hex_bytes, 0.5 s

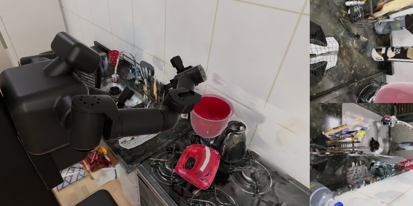R 58 701 1050, -47 64 60, 79 0 61, 16. L -67 783 859, 64 67 39, 53 -1 -85, 30. Camera 890, 0 61 79, 100 1 0

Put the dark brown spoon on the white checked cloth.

8017FF801800800800D4593B7C17F67D59C382CAAC
